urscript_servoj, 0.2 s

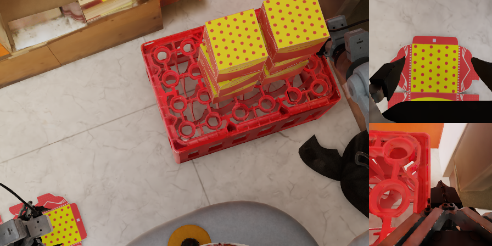R joints -70 51 31 80 34 -22 -3, 497 -503 195, 74 -9 -66, -6 -100 7, 0. L joints 62 -39 -1 -78 13 -4 54, 275 303 83, 1 -41 -91, -100 -3 0, 91. Camera 145 -1 1365, 20 -8 -98, -36 -93 0
servoj([-1.2187, 0.8964, 0.5362, 1.3876, 0.5939, -0.3797, -0.0531]) # right
rq_move(255) # right
servoj([1.0903, -0.6879, -0.0099, -1.3619, 0.2203, -0.0746, 0.9396]) # left
rq_move(3) # left

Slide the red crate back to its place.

servoj([-1.2225, 0.9063, 0.5304, 1.4040, 0.5930, -0.3875, -0.0386]) # right
rq_move(0) # left
